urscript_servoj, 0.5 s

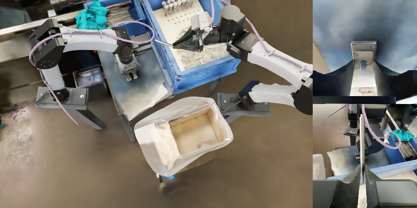R joints 46 62 42 8 -50 -16, 134 -80 251, -13 98 -13, 98 14 12, 8. L joints -66 104 69 -56 -9 -91, 118 108 35, 14 8 -99, 41 -91 -2, 39. Camera -294 -30 1024, 26 1 -97, 4 -100 0
servoj([0.8082, 1.0775, 0.7313, 0.1459, -0.8805, -0.2710]) # right
rq_move(230) # right
servoj([-1.1606, 1.8148, 1.2087, -0.9823, -0.1605, -1.5836]) # left
rq_move(140) # left

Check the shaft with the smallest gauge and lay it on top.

rq_move(255) # right
servoj([-1.1507, 1.8113, 1.1981, -0.9706, -0.2129, -1.5938]) # left
rq_move(255) # left
